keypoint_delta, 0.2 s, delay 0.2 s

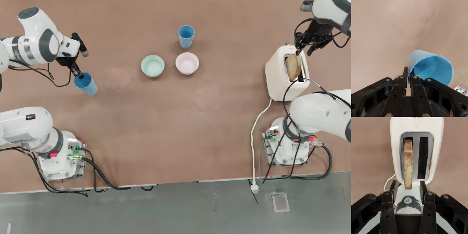R 508 802 516, 0 98 -22, 100 1 1, 39. L -450 938 490, 9 99 -13, 55 -15 -82, 3. Camera 1079, -1 96 29, 100 1 0

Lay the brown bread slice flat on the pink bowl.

R501535484497502502506501503 L500500500497501504502499496
